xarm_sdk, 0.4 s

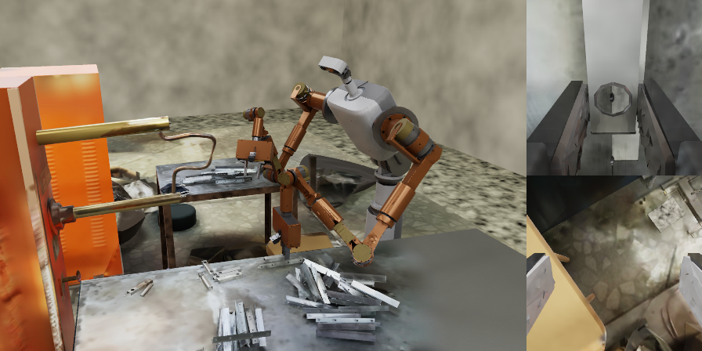R 381 -185 165, 27 38 -88, 82 -58 0, 50. L 422 307 45, -1 0 -100, -4 -100 0, 17. Camera 979 1616 855, -32 -88 -34, -94 34 0
right.set_servo_cartesian([381.3, -184.5, 164.5, -179.9, -27.9, 54.6])
right.set_gripper_position(506)
left.set_servo_cartesian([422.0, 306.6, 44.8, 179.8, 0.4, -2.0])
left.set_gripper_position(173)

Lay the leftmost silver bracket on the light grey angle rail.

right.set_servo_cartesian([383.9, -182.8, 165.0, -179.9, -27.9, 54.4])
right.set_gripper_position(510)
left.set_servo_cartesian([421.3, 302.1, 28.8, 179.9, 0.3, -2.1])
left.set_gripper_position(0)
